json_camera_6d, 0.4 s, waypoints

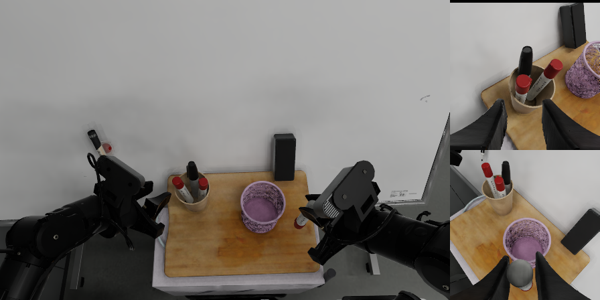R 137 91 569, -51 -13 85, 68 -67 30, 17. L -128 80 657, 49 -25 83, 81 48 -33, 30. Camera 813, -2 -43 -90
{"right": {"position": [0.137, 0.091, 0.569], "rotation": [-0.532, -0.730, -0.429, 0.678, -0.670, 0.301], "gripper": 0.017}, "left": {"position": [-0.128, 0.080, 0.657], "rotation": [0.319, -0.841, -0.438, 0.811, 0.481, -0.334], "gripper": 0.030}}

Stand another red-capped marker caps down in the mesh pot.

{"right": {"position": [0.081, 0.065, 0.580], "rotation": [-0.607, -0.690, -0.394, 0.663, -0.713, 0.228], "gripper": 0.002}, "left": {"position": [-0.110, 0.069, 0.689], "rotation": [0.318, -0.855, -0.410, 0.814, 0.468, -0.343], "gripper": 0.030}}
